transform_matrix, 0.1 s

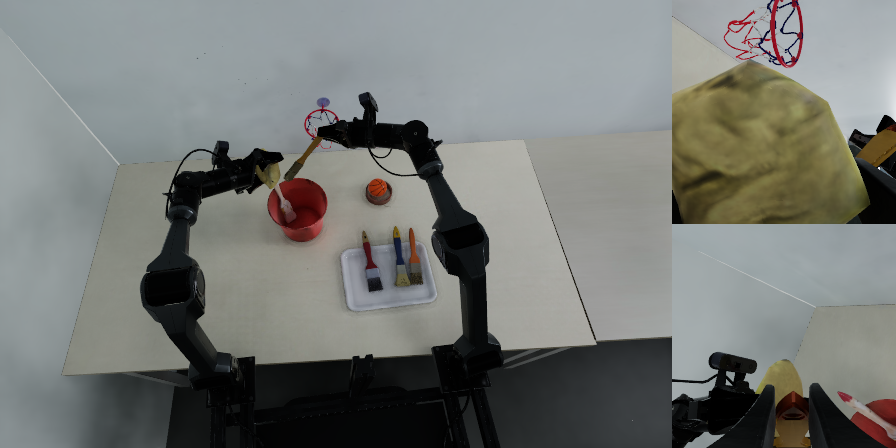R 524 21 343, 33 92 -23, 37 -35 -86, 18. L 478 166 275, 52 -75 -41, 1 -47 88, 85. Camera -118 12 1071, 47 -1 -88, -5 -100 -2
right matrix: 0.867 0.374 0.330 0.524 -0.198 -0.348 0.916 0.021 0.458 -0.860 -0.228 0.343; gripper: 0.018
left matrix: 0.853 0.009 0.521 0.478 0.463 -0.475 -0.749 0.166 0.241 0.880 -0.409 0.275; gripper: 0.085

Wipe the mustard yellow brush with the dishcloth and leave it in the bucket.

right gripper: 0.007
left matrix: 0.855 0.009 0.519 0.477 0.459 -0.479 -0.749 0.167 0.242 0.878 -0.413 0.275; gripper: 0.070
